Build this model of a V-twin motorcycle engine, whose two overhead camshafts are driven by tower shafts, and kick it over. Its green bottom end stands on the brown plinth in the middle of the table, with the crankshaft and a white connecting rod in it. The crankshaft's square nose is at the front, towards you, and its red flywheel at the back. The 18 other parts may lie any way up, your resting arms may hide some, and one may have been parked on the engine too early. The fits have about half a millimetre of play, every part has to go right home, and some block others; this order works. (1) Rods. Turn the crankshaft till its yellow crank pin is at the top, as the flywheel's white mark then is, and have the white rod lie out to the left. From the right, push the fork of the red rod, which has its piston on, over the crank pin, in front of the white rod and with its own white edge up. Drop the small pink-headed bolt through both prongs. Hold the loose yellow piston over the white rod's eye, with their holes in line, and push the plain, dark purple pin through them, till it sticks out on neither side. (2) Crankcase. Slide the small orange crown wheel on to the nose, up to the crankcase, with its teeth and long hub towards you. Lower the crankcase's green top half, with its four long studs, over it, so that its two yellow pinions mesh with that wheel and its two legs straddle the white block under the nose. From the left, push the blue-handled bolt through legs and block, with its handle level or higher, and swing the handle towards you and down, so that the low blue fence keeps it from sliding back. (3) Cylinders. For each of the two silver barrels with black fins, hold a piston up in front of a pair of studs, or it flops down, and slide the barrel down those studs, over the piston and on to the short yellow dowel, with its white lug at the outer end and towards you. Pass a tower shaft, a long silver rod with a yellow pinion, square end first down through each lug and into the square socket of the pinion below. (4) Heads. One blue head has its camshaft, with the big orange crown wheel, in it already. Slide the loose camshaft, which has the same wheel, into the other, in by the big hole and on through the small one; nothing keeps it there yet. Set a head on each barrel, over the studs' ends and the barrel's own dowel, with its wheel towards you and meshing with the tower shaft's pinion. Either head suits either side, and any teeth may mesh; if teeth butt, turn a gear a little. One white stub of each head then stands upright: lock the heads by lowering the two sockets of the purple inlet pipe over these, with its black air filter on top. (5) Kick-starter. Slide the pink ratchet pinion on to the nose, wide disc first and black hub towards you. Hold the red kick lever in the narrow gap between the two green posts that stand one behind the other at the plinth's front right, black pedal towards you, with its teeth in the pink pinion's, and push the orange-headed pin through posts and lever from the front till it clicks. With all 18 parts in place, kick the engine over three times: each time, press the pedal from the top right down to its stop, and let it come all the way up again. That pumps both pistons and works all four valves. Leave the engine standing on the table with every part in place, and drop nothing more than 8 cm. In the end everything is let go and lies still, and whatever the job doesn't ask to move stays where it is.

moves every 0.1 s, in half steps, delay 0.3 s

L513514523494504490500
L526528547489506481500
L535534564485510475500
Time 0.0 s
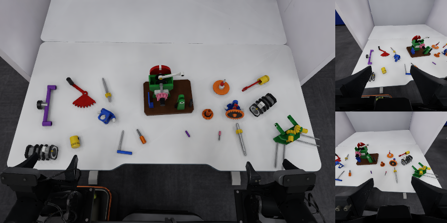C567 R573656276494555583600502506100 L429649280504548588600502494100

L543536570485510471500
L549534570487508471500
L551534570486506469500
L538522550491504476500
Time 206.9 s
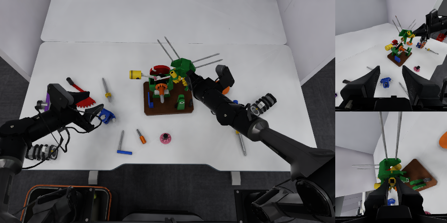C567 R519663349458550576556580478017 L449654324558549565575500434057

R452480506519482487490
R462478508519486489490
R468478508520488491490
R470476507520488491490
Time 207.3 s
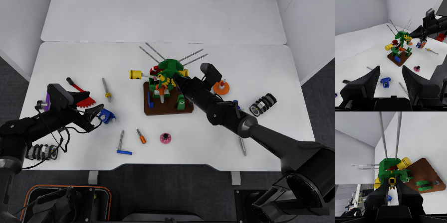C567 R511664349453550573566575491017 L449654324558549565575500434057

R476474509518490495490
R481474511516492497490
R481472511516494499490
R485466513516498501490
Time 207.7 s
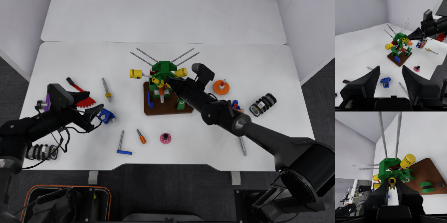C567 R507666348451551571571571498017 L449654324558549565575500434057

R488470511516500503490
R491472512516500505490
R493468514516502507490
R495466514516500507490
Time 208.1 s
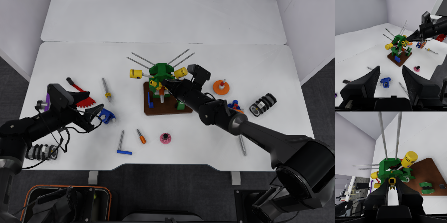C567 R505669348451552569573568500017 L449654324558549565575500434057

R495462514518500505490
R495458514518500505490
R495458514518500505490
R495458514518500505490
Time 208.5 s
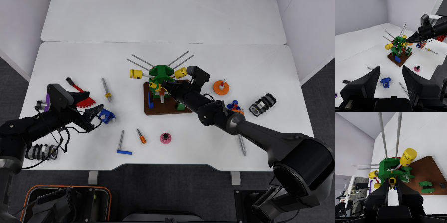C567 R505670348451553569572569499017 L449654324558549565575500434057

R495456514518500505490
R495456514518500507490
R495458512516500505490
R496464510514502505490
R496474504508502504490
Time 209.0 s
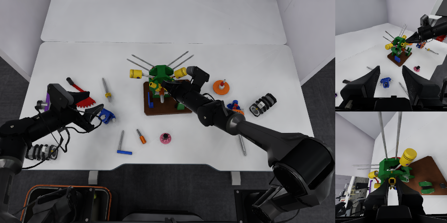C567 R505670349450551570572569501017 L449654324558549565575500434057

R498480502504502504490
R500488502
R500494502
R500496502
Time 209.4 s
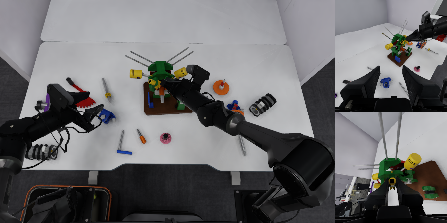C567 R505667350450547573572570504017 L449654324558549565575500434057

hold
hold
hold
hold
hold
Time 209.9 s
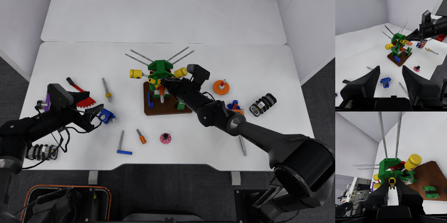C567 R504666350450546573571570504017 L449654324558549565575500434057

hold
R500504500
R500506500
R500508502500498500490
R500512502
R500512502
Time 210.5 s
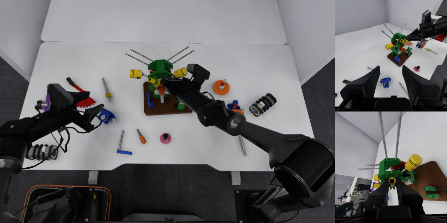C567 R504666350450546573571571504017 L449654324558549565575500434057

R502514502
R504516502
R504516502
R504518502
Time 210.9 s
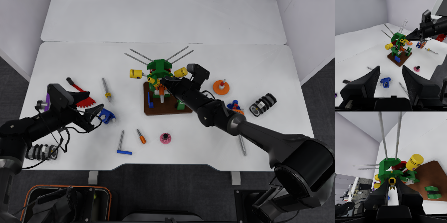C567 R504665350448545573570571505017 L449654324558549565575500434057

R504518502
R504516500
R502512500
R500506500
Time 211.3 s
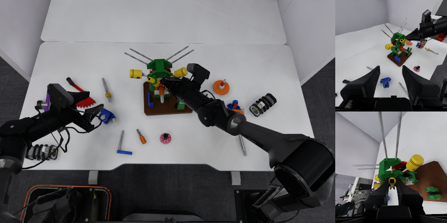C567 R504666350449545573570571505017 L449654324558549565575500434057

hold
hold
hold
R500500498502500502490
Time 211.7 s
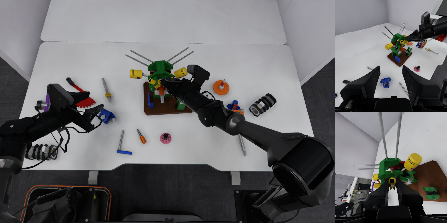C567 R504667350449546573571570505017 L449654324558549565575500434057

R498502498
R498504498
R498504498
R498506498
R498508498
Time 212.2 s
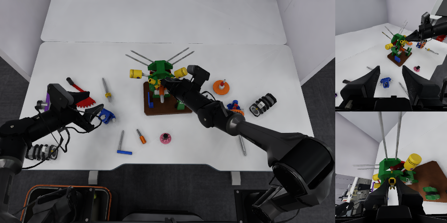C567 R504667350449545573570571505017 L449654324558549565575500434057

R498510498
R498512498
R498516498
R498522498
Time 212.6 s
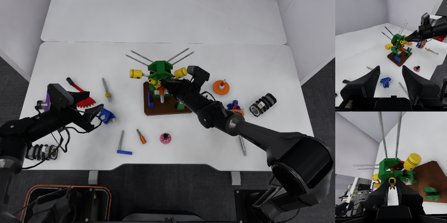C567 R504668350449545573570571506017 L449654324558549565575500434057

R498526498
R498528498
R500500500500500500490
hold
